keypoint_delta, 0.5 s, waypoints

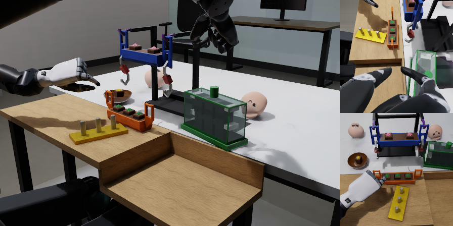R 68 139 866, -50 71 50, 71 0 71, 14, tips -4 99 166, -4 132 182, -15 93 120, -33 96 122, -55 97 119. L -230 292 1036, 79 53 32, 61 -60 -52, 19, tips 0 114 157, 0 156 167, 8 104 106, 27 105 107, 46 109 110. Camera 418, 0 34 94, 100 1 0

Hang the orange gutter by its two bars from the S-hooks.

R500500500497500496503500503t500500500i500500500 L497544501501477536472468571t500497501i500507500
